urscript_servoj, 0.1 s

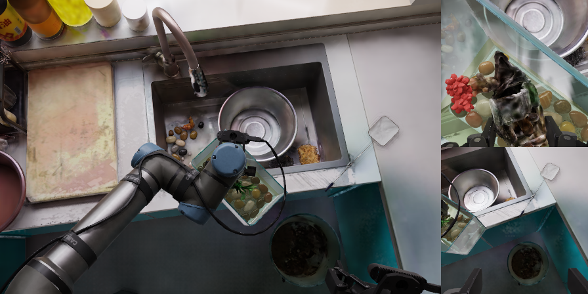R joints -73 -55 -111 -78 83 15, 377 -367 414, 48 0 -88, -1 -100 0, 88. L joints -112 -118 -89 -57 92 -27, 579 -68 105, 13 -3 -99, 8 -100 4, 56. Camera 362 -83 1216, 24 5 -97, 21 -98 0
servoj([-1.2794, -0.9578, -1.9341, -1.3624, 1.4527, 0.2645]) # right
rq_move(0) # right
servoj([-1.9558, -2.0590, -1.5598, -0.9911, 1.5972, -0.4738]) # left
rq_move(93) # left

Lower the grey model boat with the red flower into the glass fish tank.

servoj([-1.9556, -2.0696, -1.5693, -0.9719, 1.5967, -0.4738]) # left
rq_move(211) # left
